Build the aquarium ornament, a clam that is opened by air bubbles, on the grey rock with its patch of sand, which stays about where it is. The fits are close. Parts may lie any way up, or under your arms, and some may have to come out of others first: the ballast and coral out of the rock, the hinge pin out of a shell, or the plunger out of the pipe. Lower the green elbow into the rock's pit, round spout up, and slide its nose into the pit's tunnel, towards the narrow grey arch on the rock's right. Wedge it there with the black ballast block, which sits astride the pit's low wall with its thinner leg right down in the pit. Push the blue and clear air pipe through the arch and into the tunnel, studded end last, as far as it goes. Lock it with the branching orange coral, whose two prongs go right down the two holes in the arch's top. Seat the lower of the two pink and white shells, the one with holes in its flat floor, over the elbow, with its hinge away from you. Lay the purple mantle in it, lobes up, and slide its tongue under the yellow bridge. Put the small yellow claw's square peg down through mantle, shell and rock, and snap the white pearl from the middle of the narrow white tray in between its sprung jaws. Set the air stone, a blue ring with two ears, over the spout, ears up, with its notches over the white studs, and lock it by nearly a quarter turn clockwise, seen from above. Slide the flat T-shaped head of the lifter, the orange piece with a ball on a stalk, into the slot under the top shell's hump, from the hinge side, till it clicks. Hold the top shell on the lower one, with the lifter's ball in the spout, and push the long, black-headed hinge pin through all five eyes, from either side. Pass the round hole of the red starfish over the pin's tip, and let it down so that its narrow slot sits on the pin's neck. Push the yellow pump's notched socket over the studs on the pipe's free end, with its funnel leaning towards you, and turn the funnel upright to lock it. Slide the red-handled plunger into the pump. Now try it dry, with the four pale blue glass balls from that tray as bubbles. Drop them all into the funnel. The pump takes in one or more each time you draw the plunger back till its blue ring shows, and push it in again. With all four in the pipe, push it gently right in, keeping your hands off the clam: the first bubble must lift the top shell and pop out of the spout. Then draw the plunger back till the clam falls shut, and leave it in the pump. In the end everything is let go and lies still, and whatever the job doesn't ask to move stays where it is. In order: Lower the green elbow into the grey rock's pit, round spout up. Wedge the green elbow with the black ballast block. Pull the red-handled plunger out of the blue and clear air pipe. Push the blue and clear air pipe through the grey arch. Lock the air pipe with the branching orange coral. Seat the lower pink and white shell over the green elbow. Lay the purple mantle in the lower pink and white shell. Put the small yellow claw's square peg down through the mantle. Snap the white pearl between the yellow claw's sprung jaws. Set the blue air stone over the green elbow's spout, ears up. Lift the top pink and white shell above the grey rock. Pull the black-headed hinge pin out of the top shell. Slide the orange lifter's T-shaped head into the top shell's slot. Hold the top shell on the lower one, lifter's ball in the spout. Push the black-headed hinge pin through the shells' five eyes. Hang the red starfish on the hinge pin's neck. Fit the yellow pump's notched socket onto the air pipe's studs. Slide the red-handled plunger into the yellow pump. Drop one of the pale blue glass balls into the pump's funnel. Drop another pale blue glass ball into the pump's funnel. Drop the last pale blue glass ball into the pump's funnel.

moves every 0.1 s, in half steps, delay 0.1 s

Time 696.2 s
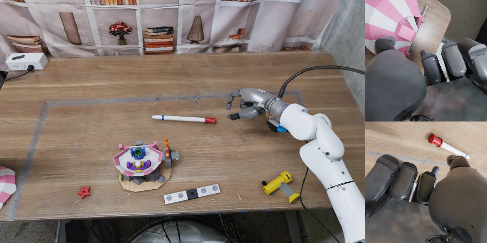C555 R541686390450587503494500400023e601652267 L340700336524583450404528502059e380607270

hold
L505512490
L507522485
L508522483
L505518486
L505514490
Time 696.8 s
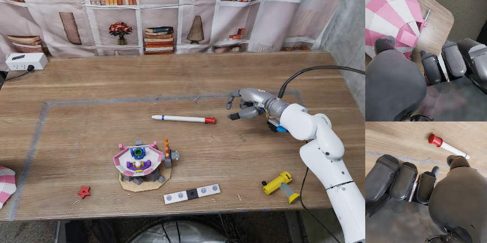C555 R541686390450587503494500400023e601652267 L342704334524583450404528501059e379607269

L505514490
L503508492
L501508492
L503510494
L503512492
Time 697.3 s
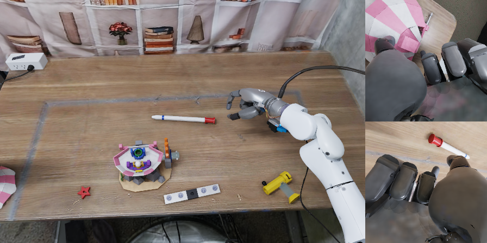C555 R541686390450587503494500400023e601652267 L343707332524583450404528501059e379608268

L503510494
L500504496500498500468
L500500498500498500468
L498500500500500500487
L498502496
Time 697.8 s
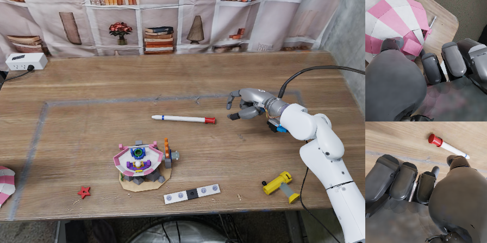C555 R541686390450587503494500400023e601652267 L343708331525583450404529501034e379609268

hold
hold
L498500498500500500507
hold
hold
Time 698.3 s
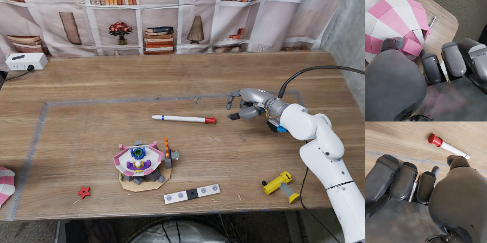C555 R541686390450587503494500400023e601652267 L343708331525583450404529501034e379609268

hold
hold
L502492500
L502482500
L500476502
L498474502
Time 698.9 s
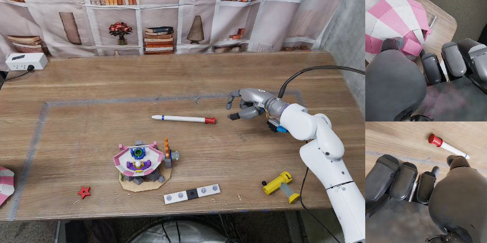C555 R541686390450587503494500400023e601652267 L343706331525583450404529501034e379608267

L498484502
L498492502
L500498500
hold
L505484510502514502500
L512470519506532504500
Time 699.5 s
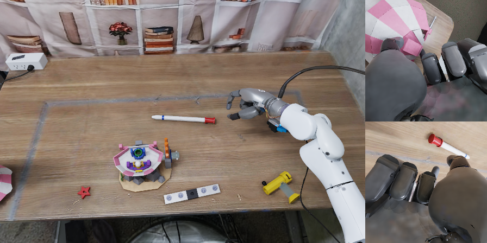C555 R541686390450587503494500400023e601652267 L343703331523583450404529503034e378606266

L518468526508540505500
L520472526508540505500
L520478528506540504500
L518480526506540504500
L518484526506540504500
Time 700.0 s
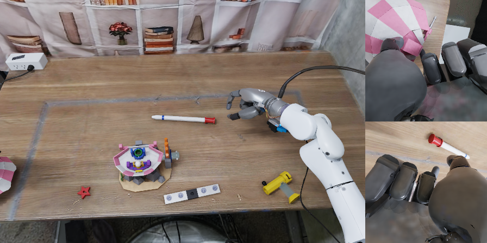C555 R541686390450587503494500400023e601652267 L347696338500587450411523540034e375602257

L516486523504540504500
L520488526504542504500
L518488526506542504500e502526456
L518490528504548504500e501518462
L517490532504552504500
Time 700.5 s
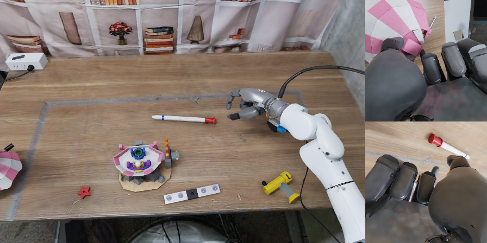C555 R541686390450587503494500400023e601652267 L351695343483587454425519564034e375603252

L515494531502546504500
L512498527500540504500
L512504527498538502500
L512506529498538502500
L513510531496538502500
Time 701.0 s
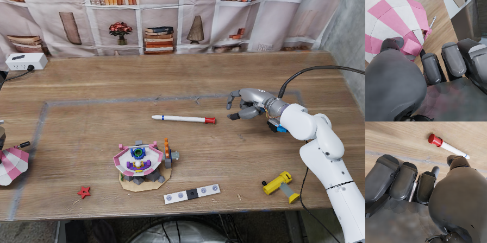C555 R541686390450587503494500400023e601652267 L356695351464586465456518588034e376605249

L515514531494538501500e510546521
L515516531492536499500e514554529
L512514529494528497500
L504506526496520500500
L504506520496514500500
